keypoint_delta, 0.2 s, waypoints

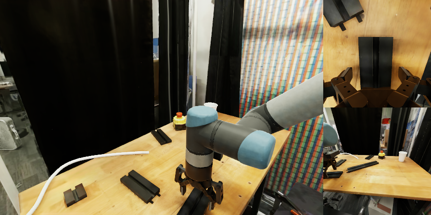R 91 447 368, -1 100 0, 81 1 -59, 85. Camera 477, -1 34 94, 100 4 0

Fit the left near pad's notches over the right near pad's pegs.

R500505500497500502504499496
